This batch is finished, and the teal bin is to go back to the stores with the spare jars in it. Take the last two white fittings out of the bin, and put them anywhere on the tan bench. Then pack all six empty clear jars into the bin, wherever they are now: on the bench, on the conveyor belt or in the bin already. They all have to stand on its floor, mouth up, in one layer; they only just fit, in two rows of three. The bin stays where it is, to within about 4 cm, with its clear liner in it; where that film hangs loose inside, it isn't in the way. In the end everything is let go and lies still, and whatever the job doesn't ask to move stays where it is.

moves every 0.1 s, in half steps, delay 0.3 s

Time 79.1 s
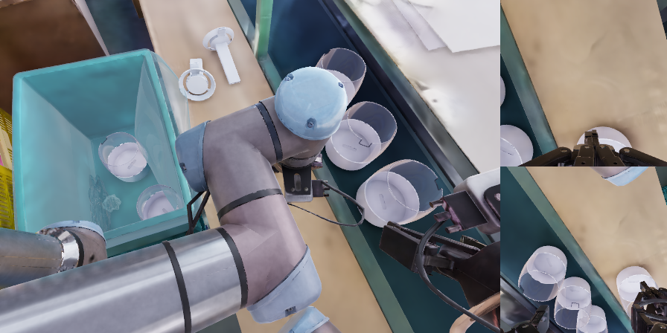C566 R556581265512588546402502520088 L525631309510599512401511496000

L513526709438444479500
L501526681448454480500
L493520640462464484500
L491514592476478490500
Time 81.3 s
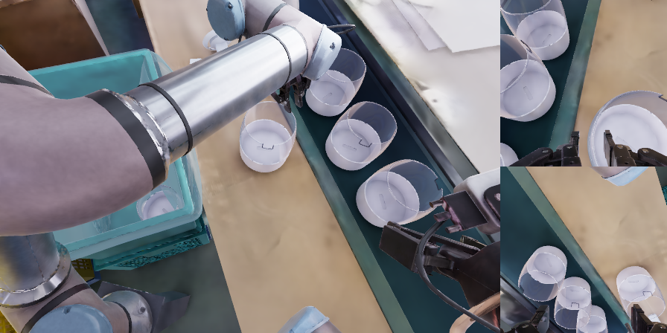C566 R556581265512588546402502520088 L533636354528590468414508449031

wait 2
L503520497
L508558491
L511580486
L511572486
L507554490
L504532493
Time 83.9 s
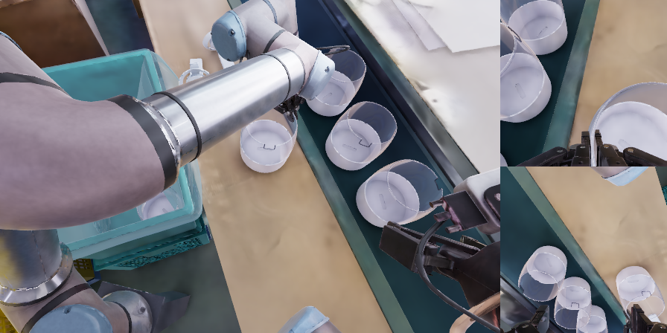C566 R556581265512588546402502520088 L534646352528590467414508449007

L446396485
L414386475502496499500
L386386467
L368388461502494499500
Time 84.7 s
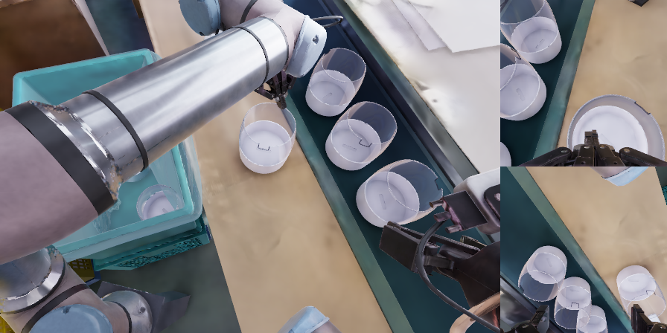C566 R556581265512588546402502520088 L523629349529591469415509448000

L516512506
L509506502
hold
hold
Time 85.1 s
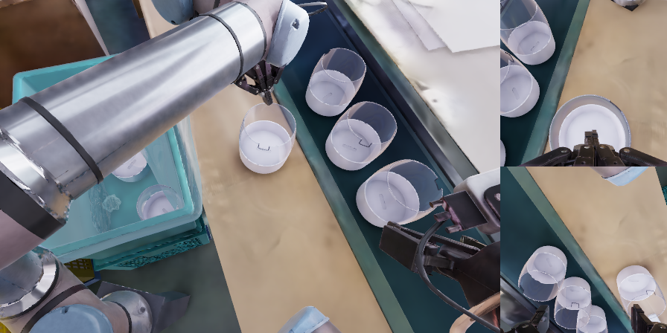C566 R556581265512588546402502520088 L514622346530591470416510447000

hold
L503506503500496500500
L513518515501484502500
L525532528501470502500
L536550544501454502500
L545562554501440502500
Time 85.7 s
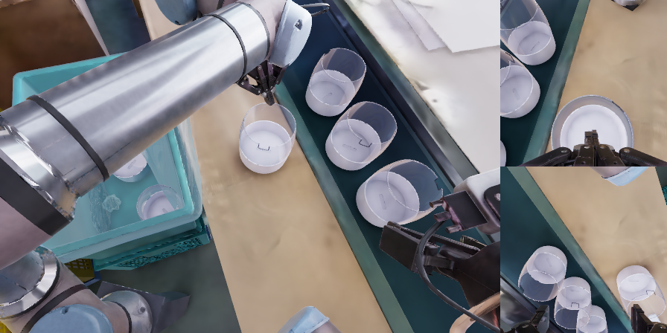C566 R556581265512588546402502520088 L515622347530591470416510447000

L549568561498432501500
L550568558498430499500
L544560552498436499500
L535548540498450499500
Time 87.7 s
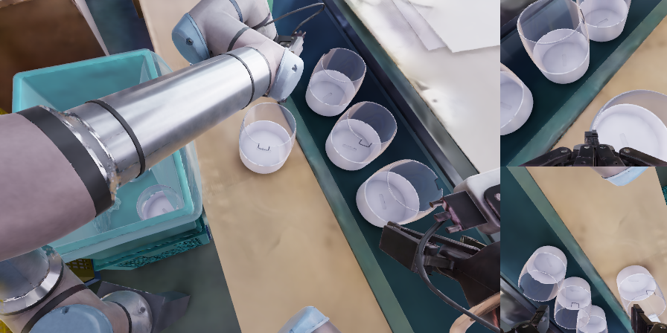C566 R556581265512588546402502520088 L525636359541590486452508413000

L502496499500500500518
hold
hold
hold
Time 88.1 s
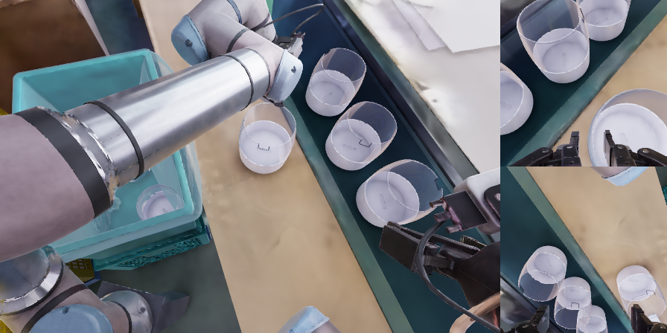C566 R556581265512588546402502520088 L525636359541590486452509413031

hold
hold
hold
hold
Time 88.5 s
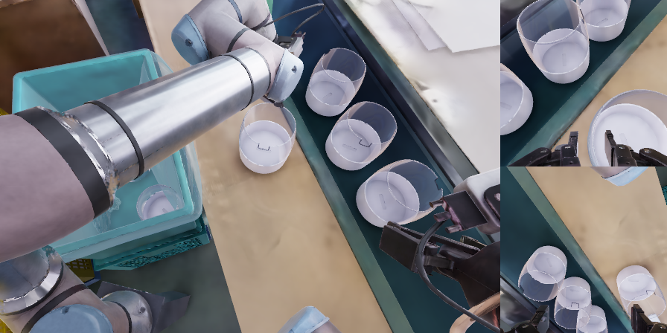C566 R556581265512588546402502520088 L525636359541590486452509413032

hold
L504524499
L513566496
L517588493
L514580492
L508558493
L505536496
L501520498
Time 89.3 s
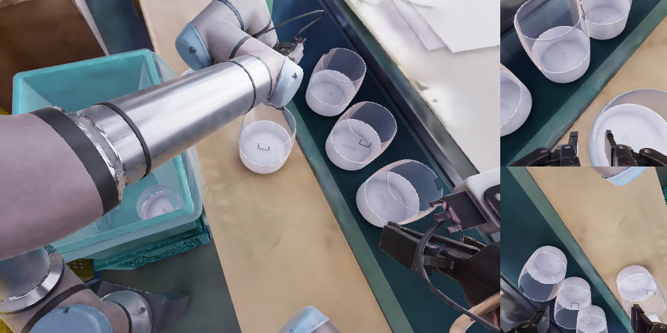C566 R556581265512588546402502520088 L527641359541590486452509413032

L499512498
hold
hold
L498494501
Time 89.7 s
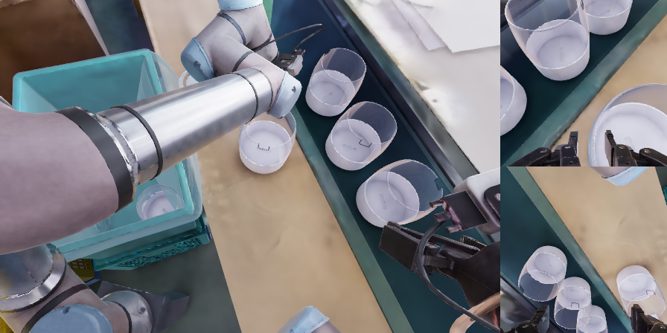C566 R556581265512588546402502520088 L528646358541590486452509413032

L499494502
L499494502
L501494502
L501494502
L501494502
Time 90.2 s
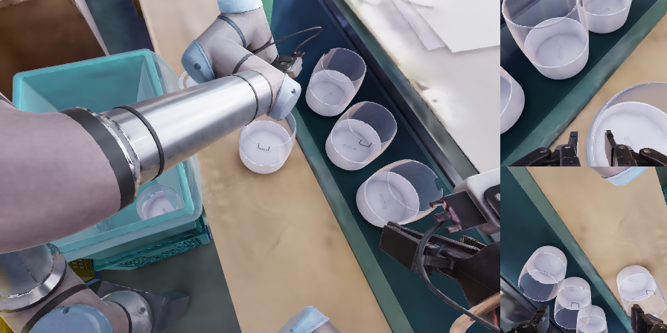C566 R556581265512588546402502520088 L528647358541590486452508413032

L501496502
hold
hold
hold
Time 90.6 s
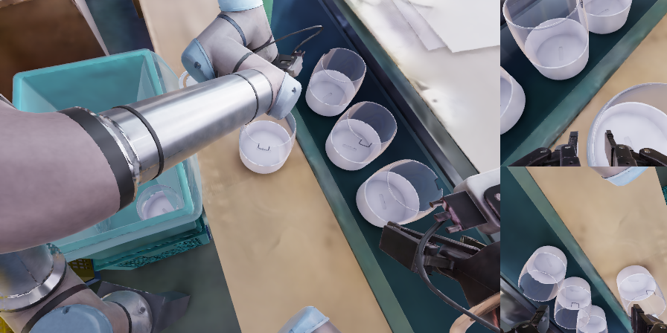C566 R556581265512588546402502520088 L528647358541590486452508413032

hold
L499502498500500500468
L499500498500500500468
L499502498500500500468
hold
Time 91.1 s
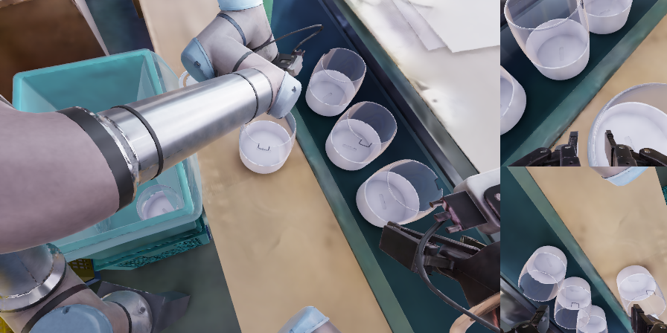C566 R556581265512588546402502520088 L528646358541590486452509413032

L499502498500500500482
L500500500500500500490
L500500500500500500491
L500500500500500500491
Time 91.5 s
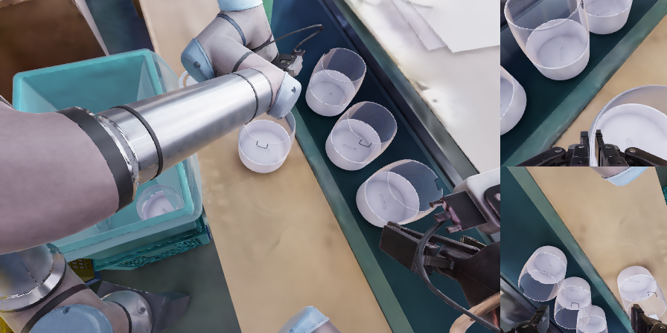C566 R556581265512588546402502520088 L528646358541590486452509413009

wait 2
L500496500
L500492500
L500486500
L500482500
L501482502
L501484502
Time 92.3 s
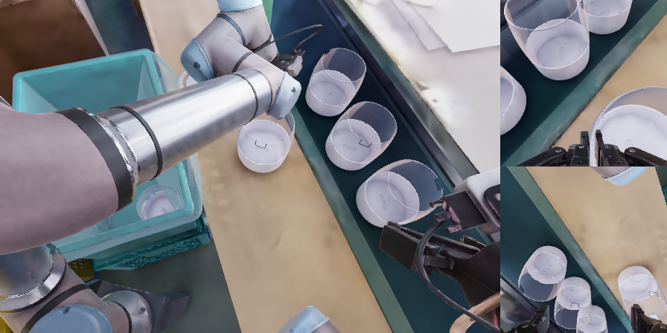C566 R556581265512588546402502520088 L528646358541590486452509413009

L501488502
L501492502
L502492501
L503494503
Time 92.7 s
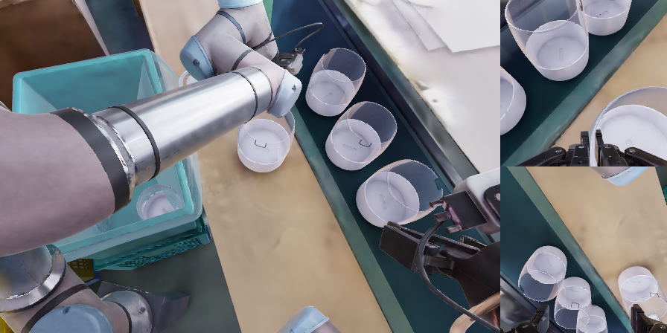C566 R556581265512588546402502520088 L527645358541590486452509413009

L503494503
L501496502
hold
hold
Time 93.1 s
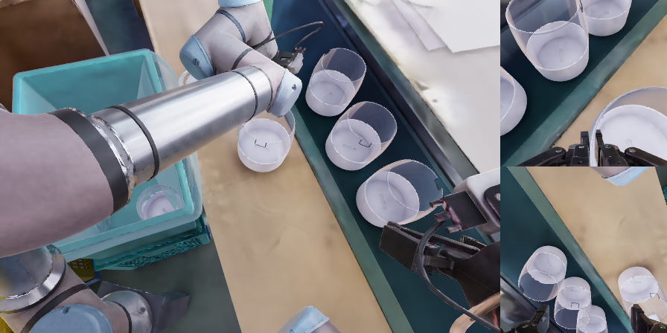C566 R556581265512588546402502520088 L528644358541590486452509413009

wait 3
L494492502
L488484503
L474464505
L462448507
L438428501502500501491
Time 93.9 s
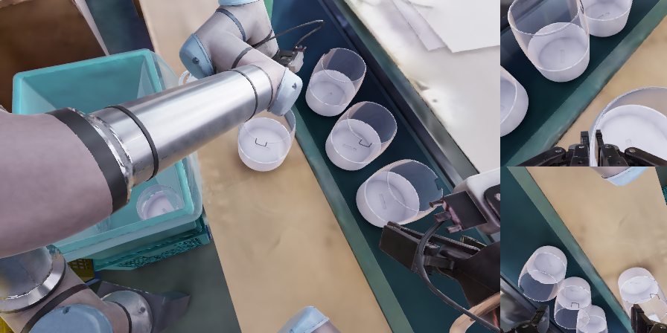C566 R556581265512588546402502520088 L527644358541590486452509413009

L416414497
L391404490505502503491
L371398486507502502491
L358396479509502504491
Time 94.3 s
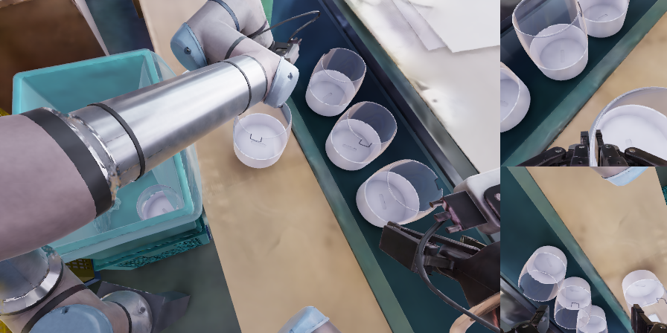C566 R556581265512588546402502520088 L523638359541590487452509413009

L348396473509502504491
L383422478507502502491
L381422477507502502491
L376420476507502502491
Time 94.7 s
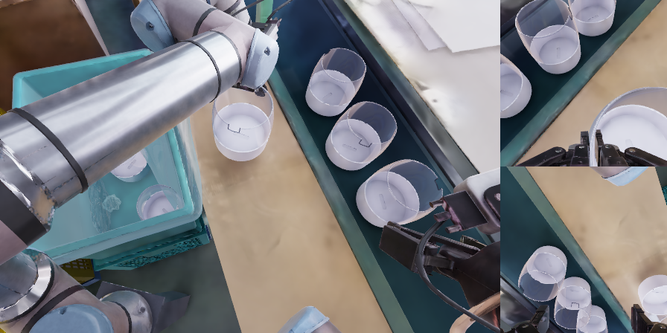C566 R556581265512588546402502520088 L509626357540591489451511414009

L365412473507502504491
L352404472507502504491
L347400470509502504491
L383420478507500502491
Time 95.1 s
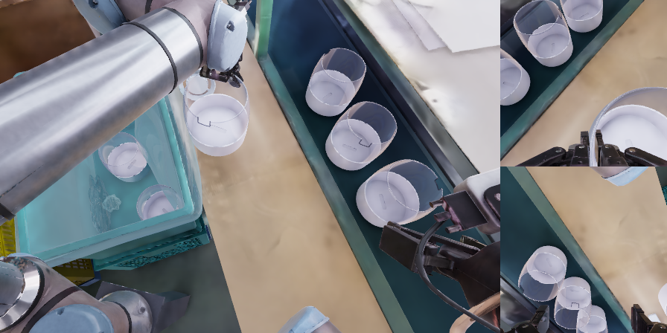C566 R556581265512588546402502520088 L494615355539592492450514414009

L381420477507500502491
L416444483
L440460488
L465478494
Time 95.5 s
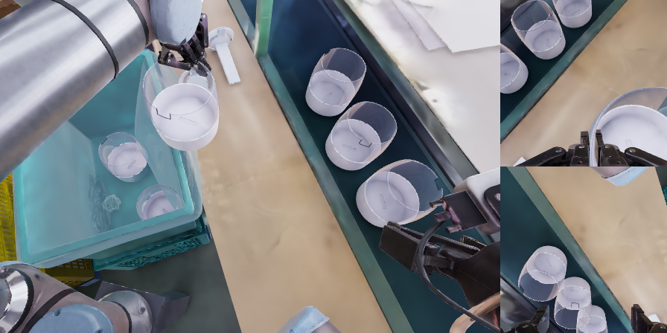C566 R556581265512588546402502520088 L477604352538592494449516415009

L482488497
L492494500
L496498501
hold
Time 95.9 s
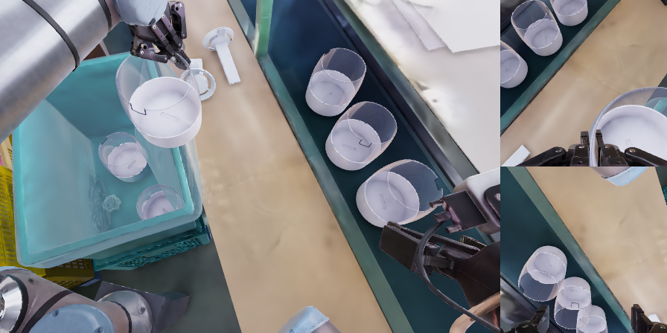C566 R556581265512588546402502520088 L469599350537593496449517415009

hold
hold
hold
L487512500501502502491
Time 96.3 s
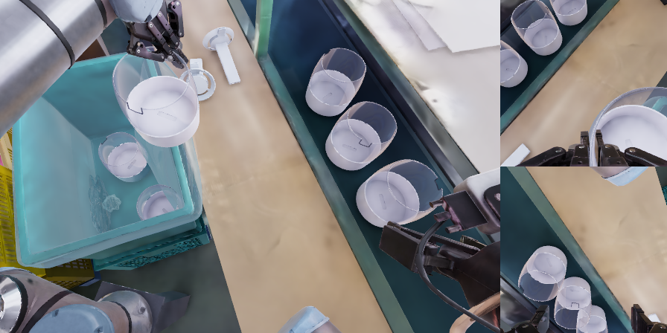C566 R556581265512588546402502520088 L467598350537593496449517415009

L451544498503504503491
L397588489504508505491
L336638473505514509491
L285678448505518511491
L320648453505514509491
L303664426505516509491
L302670401502518508491
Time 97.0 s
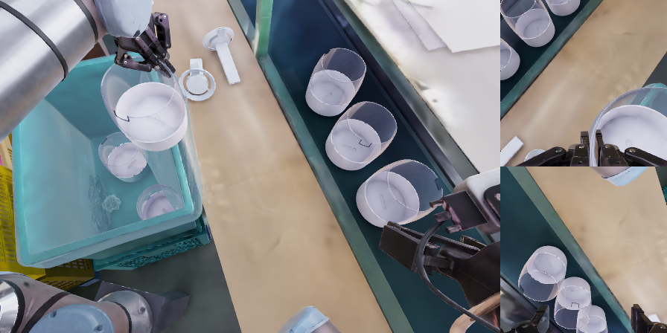C566 R556581265512588546402502520088 L457607349535594496446517417009

L344636414502514506491
L345640397502516506491
L365626396499514504491
L390604407499512502491
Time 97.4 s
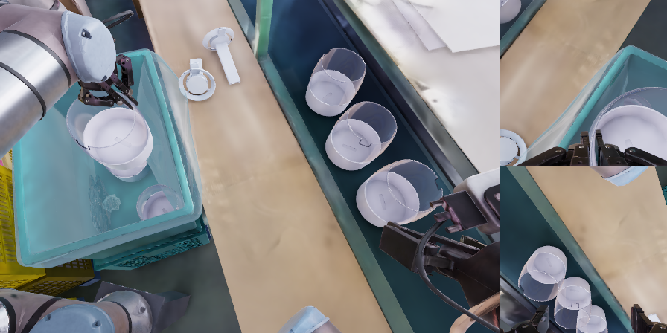C566 R556581265512588546402502520088 L433627341531595496440516422009

L423574431499510502491
L454546455
L476524474
L488512487
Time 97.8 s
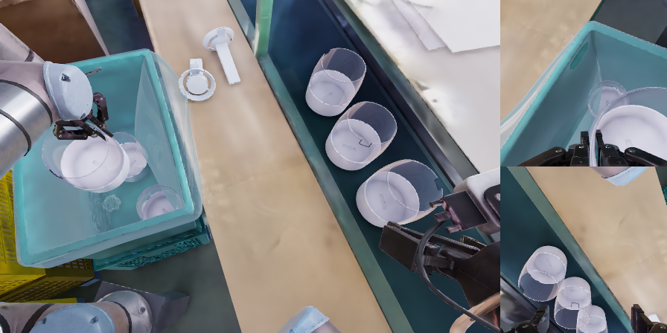C566 R556581265512588546402502520088 L416642330529596494435515425009

L496506493
L499502496
hold
hold
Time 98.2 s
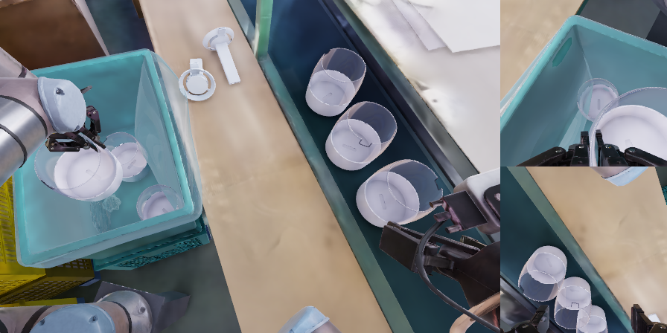C566 R556581265512588546402502520088 L412646326528596493434515427009

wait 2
L499518504
L493566510498502499491
L486638515493506498491
L474718505488512495491
L468786482486514494491
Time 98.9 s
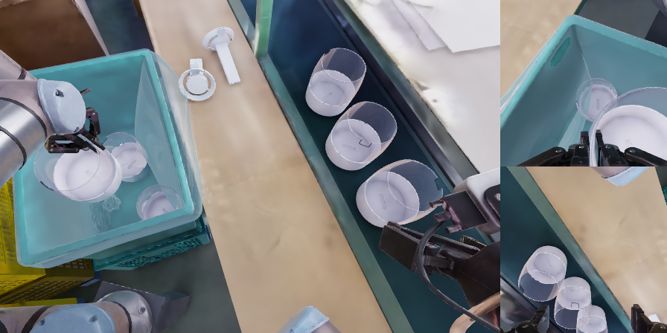C566 R556581265512588546402502520088 L412647326528596493433515427009

L473740479488512493491
L474764445485514492491
L475766416485514492491
L482710424488512493491
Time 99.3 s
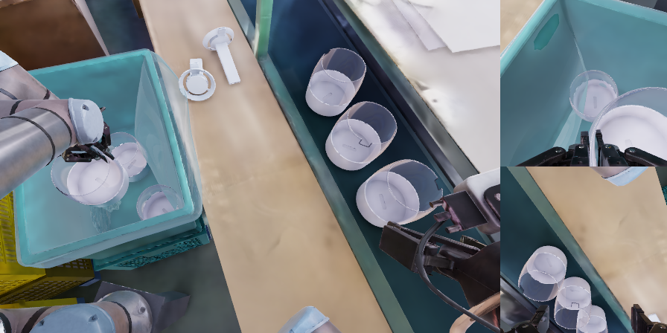C566 R556581265512588546402502520088 L409669327529595489431513429009

L484708403488512493491
L489684397490512493491
L493650406491510492491
L496606428494506493491
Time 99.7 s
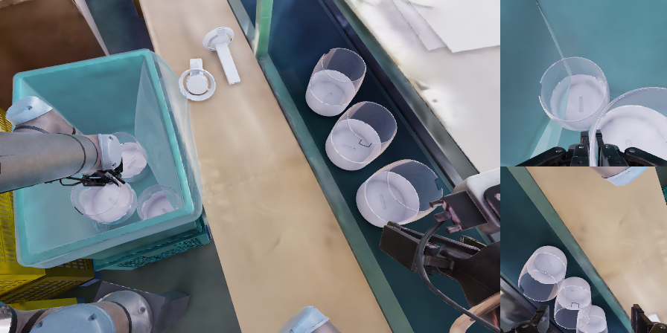C566 R556581265512588546402502520088 L406699320531593482427511432009

L499564452497504497491
L498534473
L500516485
L500508492
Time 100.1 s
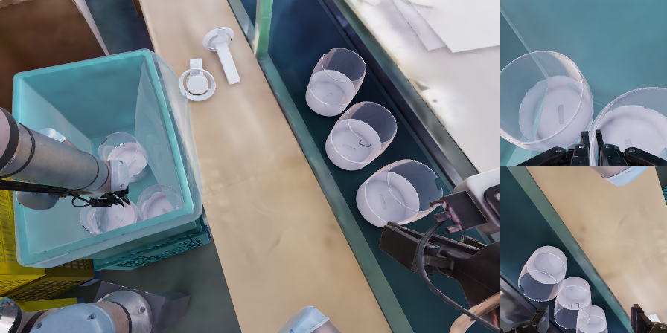C566 R556581265512588546402502520088 L405716310533592477425511435009

L499504496
L499502496
hold
hold
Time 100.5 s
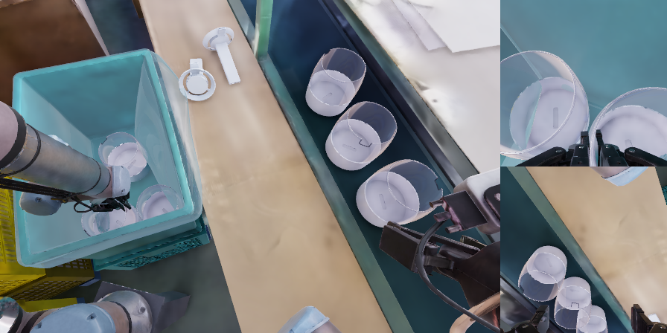C566 R556581265512588546402502520088 L405720307533591477425511435009

hold
L501502502
L501504502
L501506502
L501506502
L501506502
L501506504
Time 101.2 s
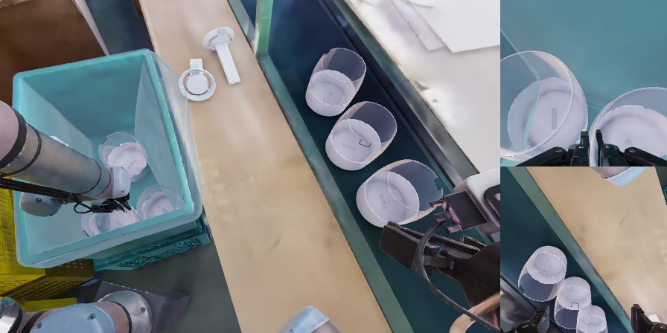C566 R556581265512588546402502520088 L405721307533591476425511435009

L501506504
L501506504
L501506504
L501504504
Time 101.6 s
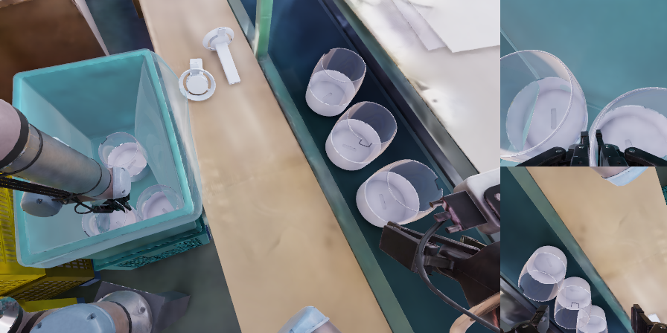C566 R556581265512588546402502520088 L405722306533591476425510435009

L501504502
hold
hold
L500500500
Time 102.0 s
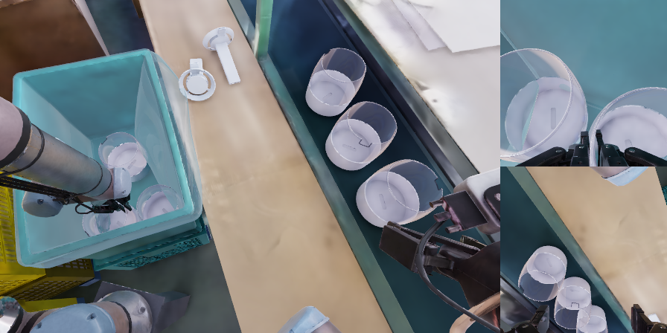C566 R556581265512588546402502520088 L405722306533591476425511435009

hold
L500498500
L502496499
L502494499
L502492499
L502492499
L502494499
L502496499
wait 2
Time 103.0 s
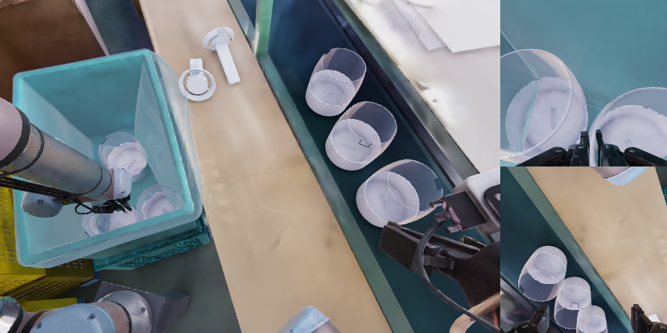C566 R556581265512588546402502520088 L405722306533591476425511435009

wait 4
L500500500500500500523
L500500500500500500523
L500500500500500500523
L500500500500500500523
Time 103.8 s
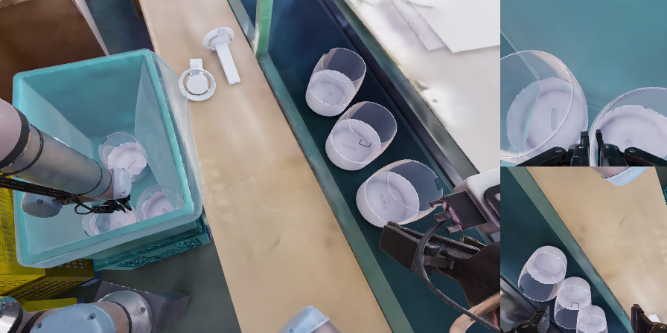C566 R556581265512588546402502520088 L405721306533591476425511435009

L492482507500500500513
L483466513
L472438531500498500500
L462414547502496501500
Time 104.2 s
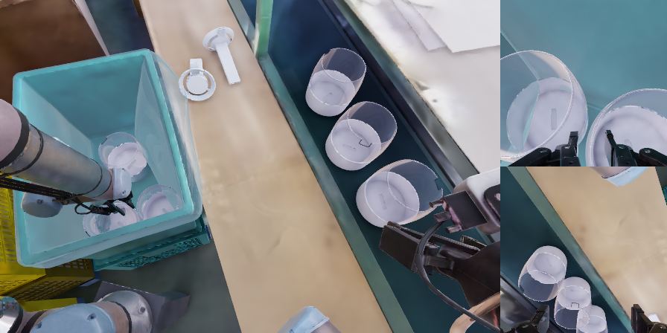C566 R556581265512588546402502520088 L405721306533591476425511435032

L460400570505492503500
L459390589507488504500
L465392608510482505500
L469394622512478505500
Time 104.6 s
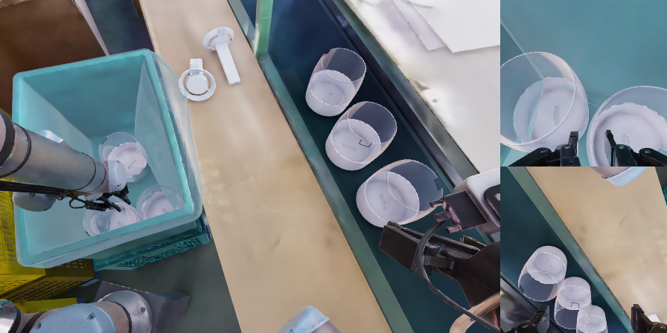C566 R556581265512588546402502520088 L403715309533591477425511435032

L474398631512476507500
L477402636514474506500
L483426605510480505500
L488448572507486504500
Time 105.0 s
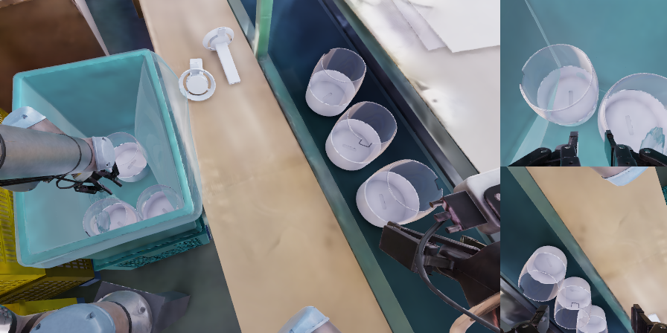C566 R556581265512588546402502520088 L399703321533593482429512430032

L493470542505492503500
L498484521
L499492511
L500496506
